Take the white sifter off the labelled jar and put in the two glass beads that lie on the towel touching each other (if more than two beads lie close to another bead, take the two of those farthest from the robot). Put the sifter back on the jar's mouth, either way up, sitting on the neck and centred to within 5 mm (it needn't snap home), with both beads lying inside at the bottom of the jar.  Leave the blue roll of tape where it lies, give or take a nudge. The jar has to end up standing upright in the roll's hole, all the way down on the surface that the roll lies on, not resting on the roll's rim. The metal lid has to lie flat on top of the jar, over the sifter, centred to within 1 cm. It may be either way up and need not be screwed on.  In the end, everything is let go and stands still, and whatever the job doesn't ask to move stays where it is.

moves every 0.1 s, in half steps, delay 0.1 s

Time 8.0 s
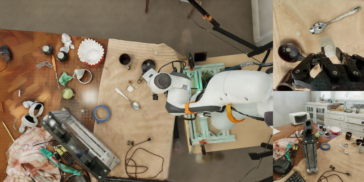C585 R527790279499600500490499401038e615648259

R512512490476500500490
R512512487475500498490
R514512483473498496490
R514512480472498495490
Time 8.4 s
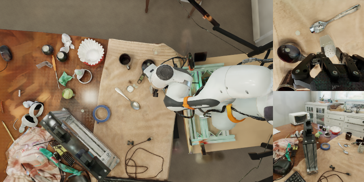C585 R527789281496600491489491401038e616649262

R515512477471498493490
R509502474476498494490
R505494472484496493490
R504478471488496492490
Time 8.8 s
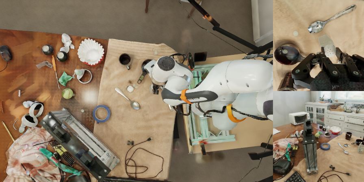C585 R527789281495598482489482402038e616649264

R502462469489496493490
R499462472490498495490
R496466474493498498490
R499474474494498500490
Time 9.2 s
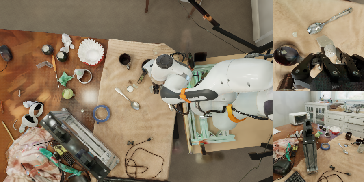C585 R527787281497598480490480403038e617649264

R502480475
R502482475495500497490
R505484475495500497490
R500484479
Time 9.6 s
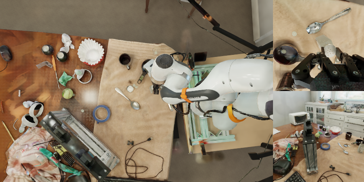C585 R528786280498598479490479403038e618649264

R497488484
R497492490
R496496493
R499500496
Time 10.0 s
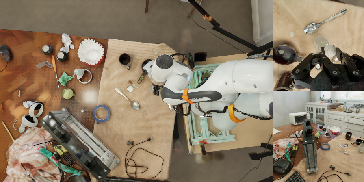C585 R528784278498597478490478403038e620650264

hold
hold
hold
hold
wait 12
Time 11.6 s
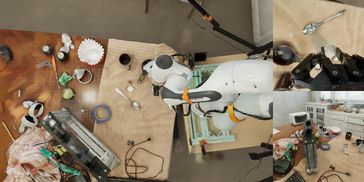C585 R528784277498597477489477403038e620650264

R477494491508486501490
R453490479517474501490
R437486470525462502490
R429488469531458502490
R426508471531456502490
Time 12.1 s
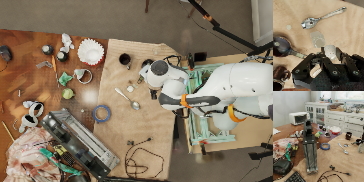C585 R522782273500599483501483401038e617649263

R424528476532456504490
R441560487525468502490
R461586497518480500490
R475600505513488500490
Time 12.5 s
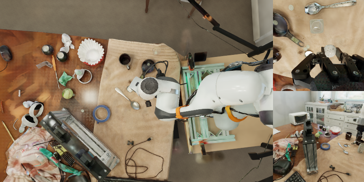C585 R514783268500600494519495402038e609648262

R485602513510492499490
R489594512507494499490
R491582511506494500490
R491568508504494502490
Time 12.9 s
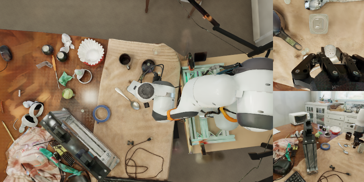C585 R512799268501600499522499403038e590648261

R490554506
R490542503
R490532503
R491522502
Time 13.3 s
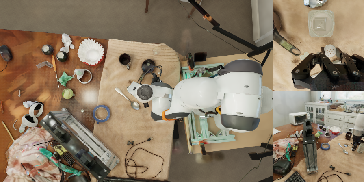C585 R512807269502600500523500403038e580651260

R491518502
R493516501
R493518501
R494520502
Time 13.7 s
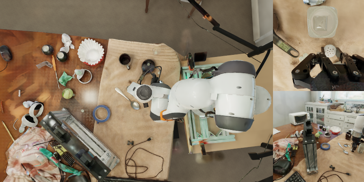C585 R511810268502600500523500403038e576652260

R494518502
R495512504
R495506504
R495502504
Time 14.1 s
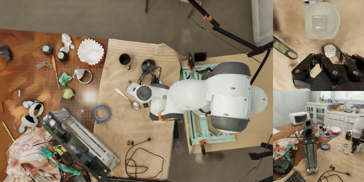C585 R511812268502600500523500403038e573653259

R495500504
R495498504
R498498504
hold
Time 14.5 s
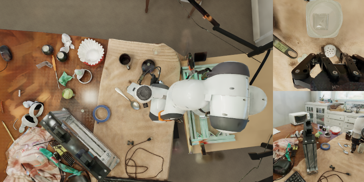C585 R511813268501600500524500403038e573653259

hold
R504500502
R504500502
R504500502
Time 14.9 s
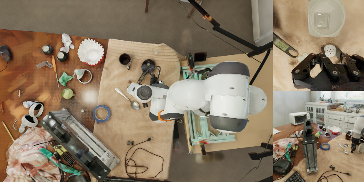C585 R510812269500600500525500403038e573653259

hold
hold
hold
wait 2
R500498500500500500529
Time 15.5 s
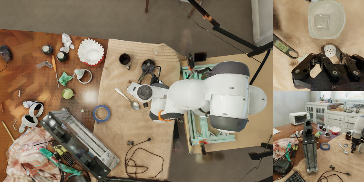C585 R511813269500600500525500403038e573653260

R500498500500500500529
R500498500500500500529
R500498500500500500521
R493468504500500500511
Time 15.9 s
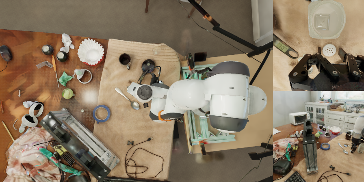C585 R511813269500600500525500403055e573653260

R484440509
R463430524
R444430540
R439442549
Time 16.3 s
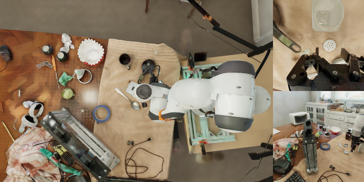C585 R507807270499600500525500403066e576652260

R439464552
R447484548500500494500
R456496541502500493500
R462506532501500492500
